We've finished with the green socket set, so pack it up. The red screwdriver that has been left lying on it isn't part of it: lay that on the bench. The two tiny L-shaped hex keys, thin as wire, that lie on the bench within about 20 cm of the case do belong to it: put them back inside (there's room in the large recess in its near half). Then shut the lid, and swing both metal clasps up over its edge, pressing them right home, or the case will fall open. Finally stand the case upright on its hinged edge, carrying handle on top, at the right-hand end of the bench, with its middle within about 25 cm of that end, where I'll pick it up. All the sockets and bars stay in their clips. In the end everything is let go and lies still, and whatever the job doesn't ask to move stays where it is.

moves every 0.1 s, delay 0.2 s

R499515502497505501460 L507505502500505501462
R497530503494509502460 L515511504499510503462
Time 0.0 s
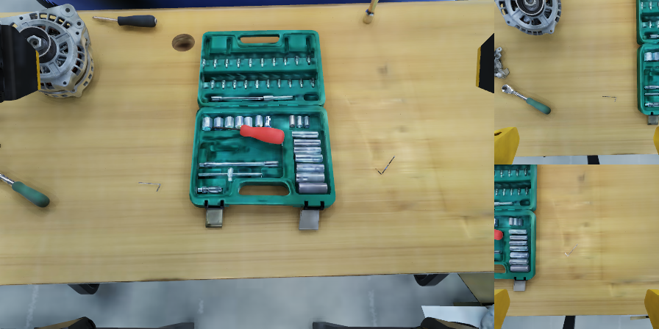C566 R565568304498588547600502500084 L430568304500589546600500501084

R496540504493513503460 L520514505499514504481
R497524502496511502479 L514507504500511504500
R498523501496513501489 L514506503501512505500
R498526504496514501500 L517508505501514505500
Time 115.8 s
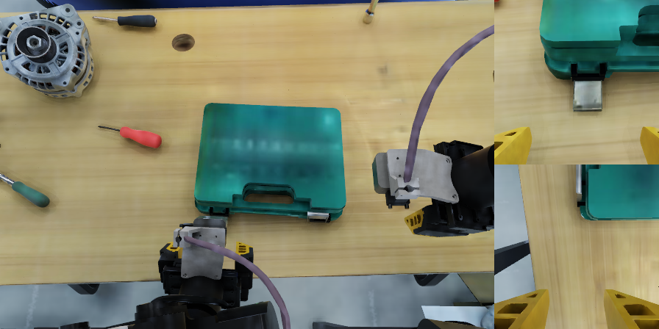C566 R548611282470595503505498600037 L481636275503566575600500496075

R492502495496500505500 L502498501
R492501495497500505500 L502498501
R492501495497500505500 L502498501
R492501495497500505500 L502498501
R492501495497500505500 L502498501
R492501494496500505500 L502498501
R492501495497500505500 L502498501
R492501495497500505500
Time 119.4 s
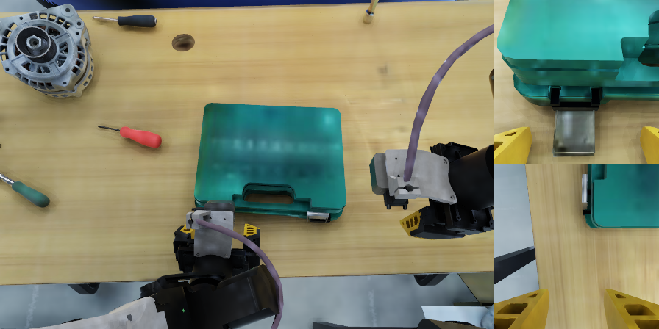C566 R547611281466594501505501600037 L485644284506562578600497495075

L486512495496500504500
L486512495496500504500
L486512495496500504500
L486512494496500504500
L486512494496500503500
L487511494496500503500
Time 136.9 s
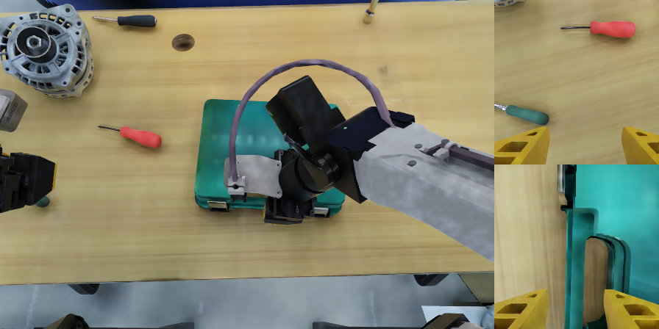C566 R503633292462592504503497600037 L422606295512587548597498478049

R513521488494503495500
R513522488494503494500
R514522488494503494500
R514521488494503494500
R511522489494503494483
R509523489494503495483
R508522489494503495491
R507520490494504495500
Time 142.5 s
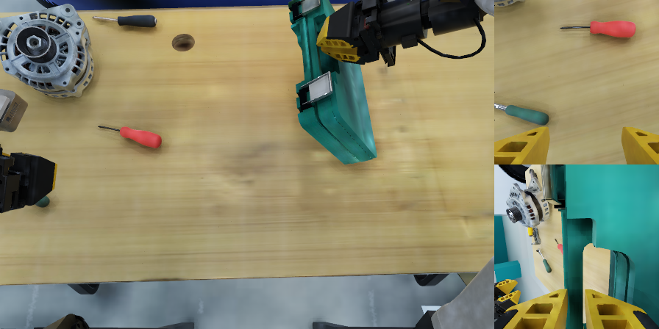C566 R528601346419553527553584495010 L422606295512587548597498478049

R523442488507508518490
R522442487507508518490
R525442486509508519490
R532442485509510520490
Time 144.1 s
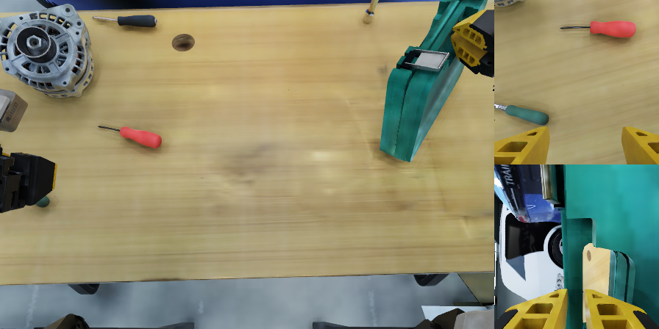C566 R580598347441525577518597482010 L422606295512587548597498478049

R527449472512507512490
R526450472511506512490
R526450472511507511490
R526451473512507509490
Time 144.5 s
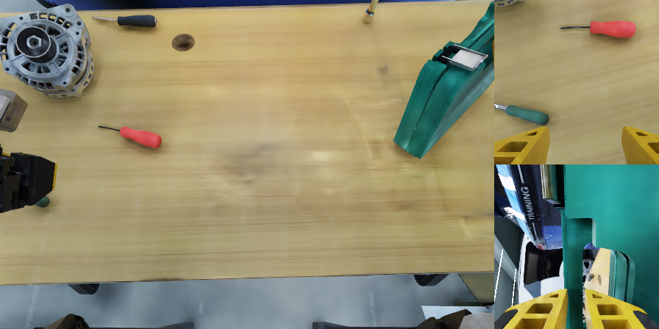C566 R593597343453517587509599486010 L422606295512587548597498478049

R522454475511506508490
R525459478508508506490
R529464481507512504490
R523466485506510502490
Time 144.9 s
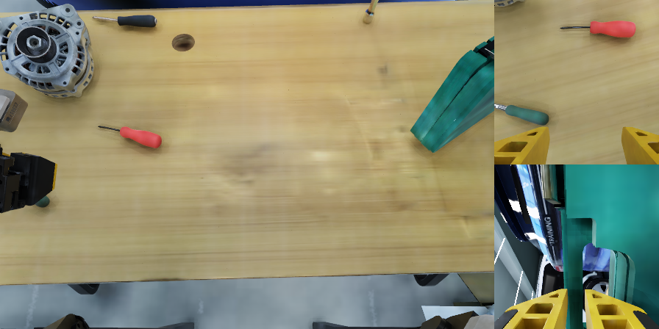C566 R604594338466507594499600492010 L422606295512587548597498478049

R529468489507509499490
R535470491507507497490
R526469493507504496490
R517474495508502495490
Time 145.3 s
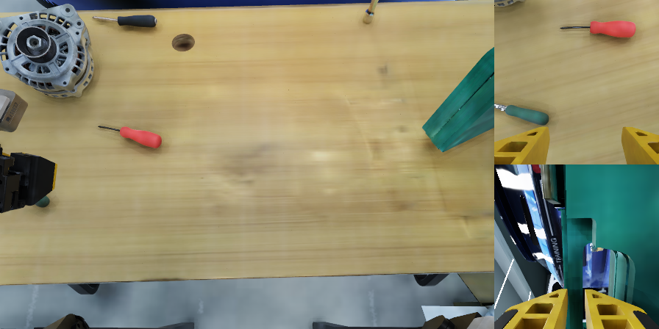C566 R613596336477507597494599491010 L422606295512587548597498478049

R512483497507501495490
R508484497506500497490
R506488496505500499490
R506492495504501500490
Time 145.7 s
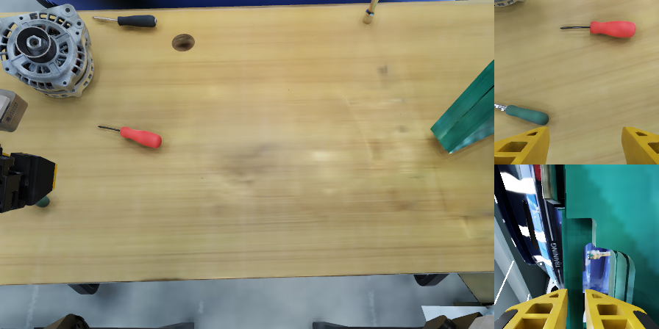C566 R616598336478505597498600494010 L422606295512587548597498478049

R505492494503501501490
R505495494502501502490
R504498494502501502490
R504501494
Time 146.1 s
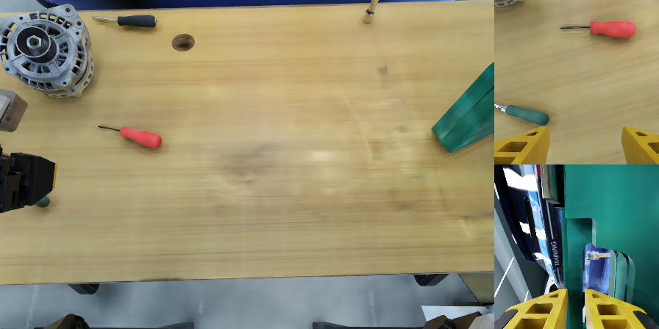C566 R617599336478503597499600497010 L422606295512587548597498478049

R503501495
R502503495
R503506495
R503509495
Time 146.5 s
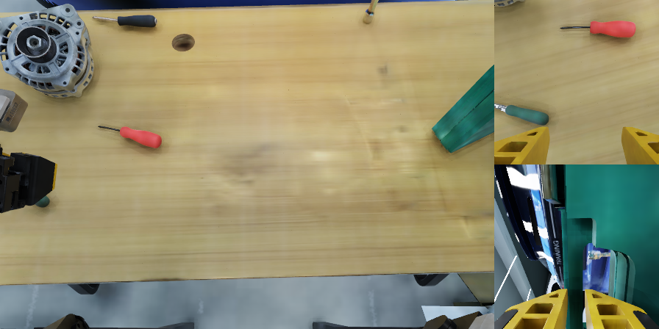C566 R617599335477501597499600499010 L422606295512587548597498478049

R503512495499503502490
R503511495499503501490
R503511495498503501490
R503511495498503502490
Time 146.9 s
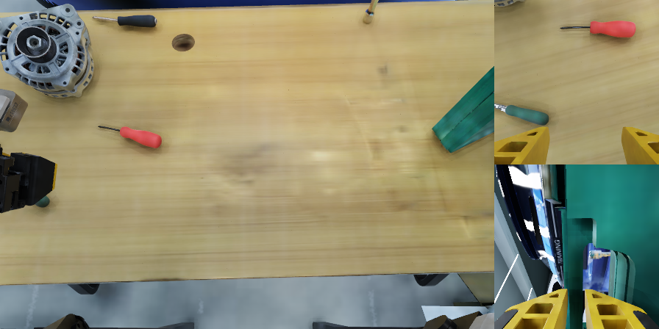C566 R617599335476500597499600500010 L422606295512587548597498478049

R503511495498503501490
R503511495498503501490
R503511495498503501490
R503511495498503501490
R503511495498503501490
R502511496498503501490
R501510496498502501490
R501505498498502501514
R500500500498502501500
R501500500499502501508
hold
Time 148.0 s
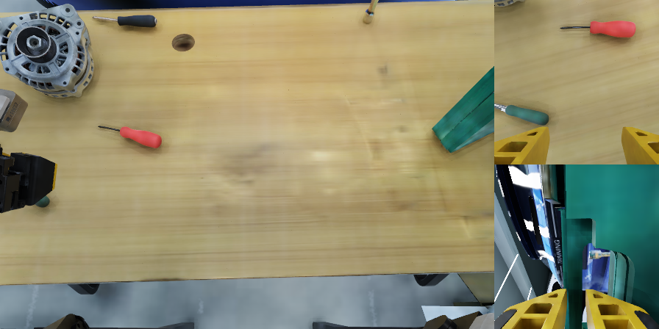C566 R618599335477501597499600499021 L422606295512587548597498478049

R499498500
R498498500
R497498500
R499499496499500501505
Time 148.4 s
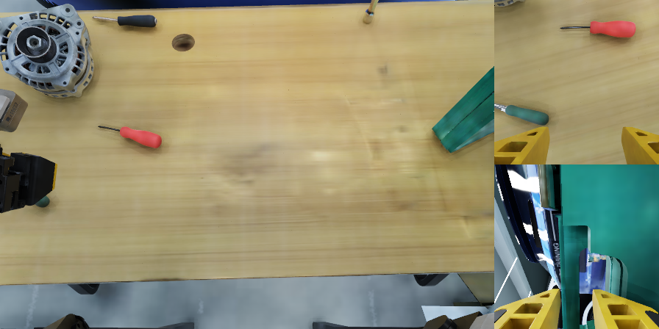C566 R619600335479501598499600499021 L422606295512587548597498478049

R500500492499500501505
R502501487500500501512
R503502483500500501509
R503502478499499502505
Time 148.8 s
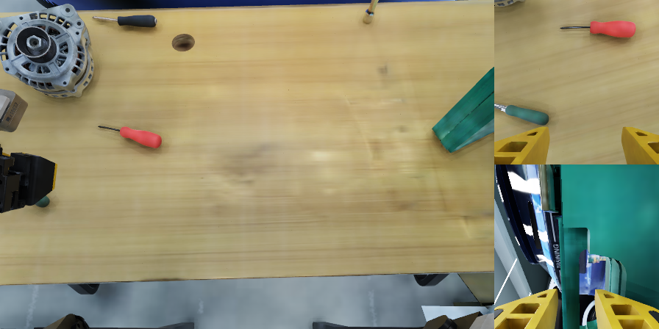C566 R620600334480501598499600499029 L422606295512587548597498478049

R504500475
R502496480
R499492482501496499500
R497490483501496499500
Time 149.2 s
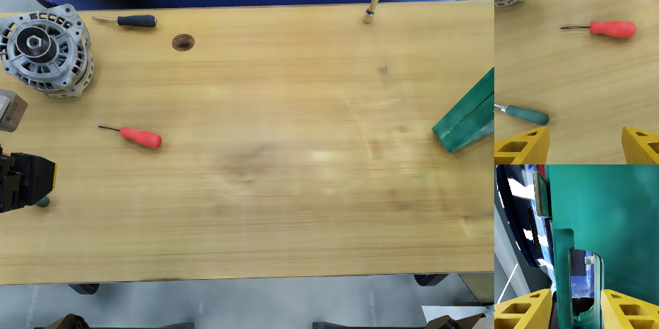C566 R623602329482502598497600497033 L422606295512587548597498478049

R497488483501496499500
R498487483501497499500
R497487485501497498500
R497488486501497498500
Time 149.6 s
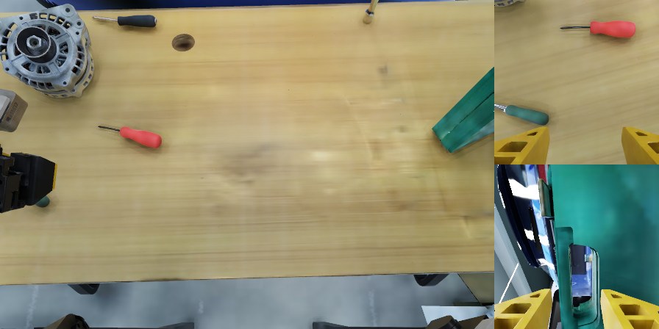C566 R624601325482502598496600497033 L422606295512587548597498478049

R497489486501497498500
R497489486502497499500
R496490489501497499500
R495491492501497499500
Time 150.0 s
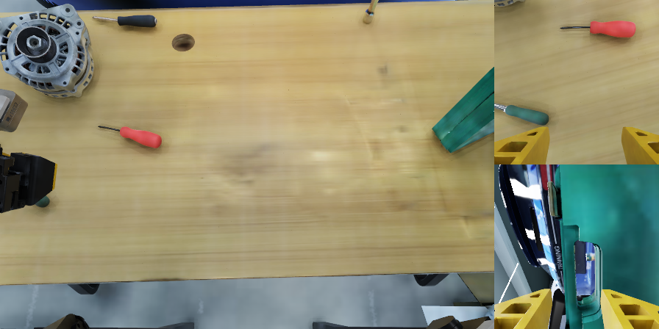C566 R625600322482502598497600498033 L422606295512587548597498478049

R494491493501497500500
R494490494501497499500
R495490494
R495490494
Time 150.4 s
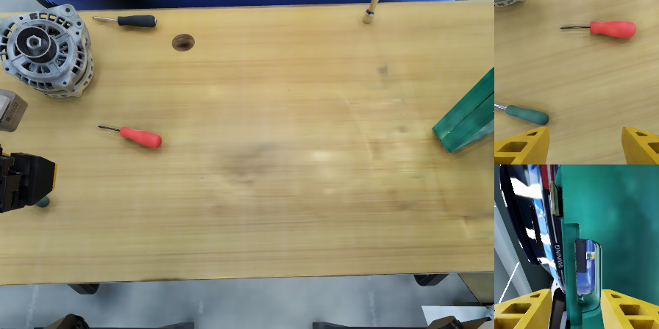C566 R625600322481502598497600498033 L422606295512587548597498478049

R495490494
R496490494
R496490494
R496490494
R496490494
R496490494
R496490494
R496492495
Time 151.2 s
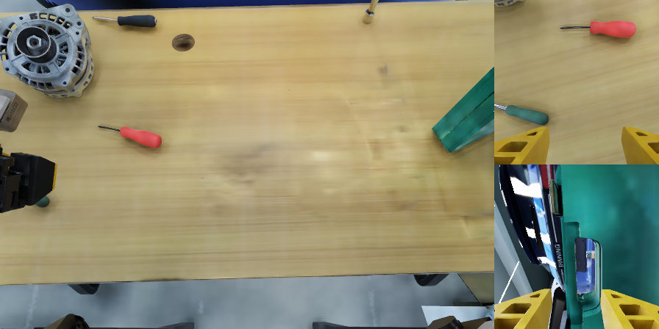C566 R625600322480502598496600497033 L422606295512587548597498478049

R497496497
R498500499
hold
hold
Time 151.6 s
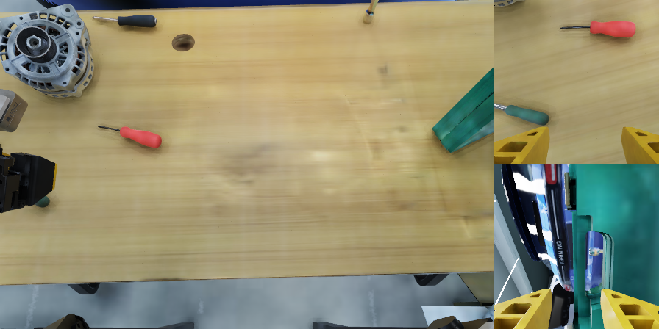C566 R624598320479501598498600499033 L422606295512587548597498478049

hold
hold
hold
hold
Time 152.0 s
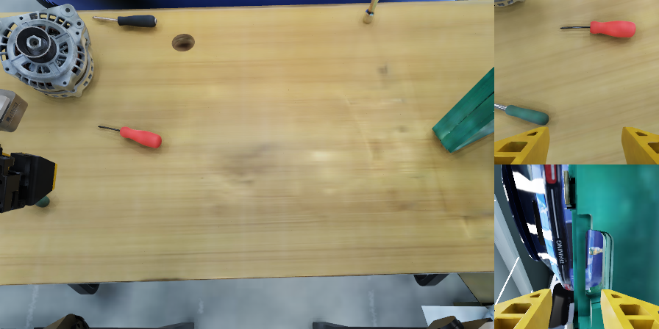C566 R624598320478501598498600499033 L422606295512587548597498478049

hold
hold
hold
hold
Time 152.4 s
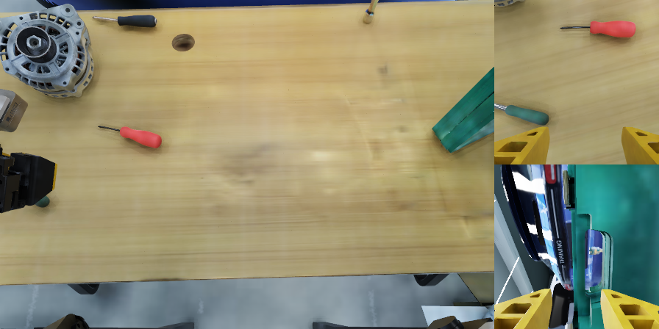C566 R624598320478501598498600498033 L422606295512587548597498478049

hold
hold
hold
hold
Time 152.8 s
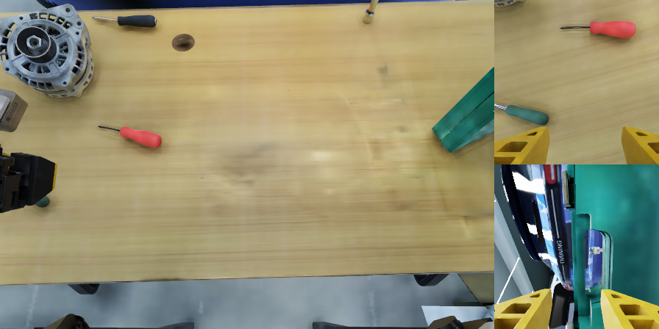C566 R624598320478501598497600498033 L422606295512587548597498478049

done
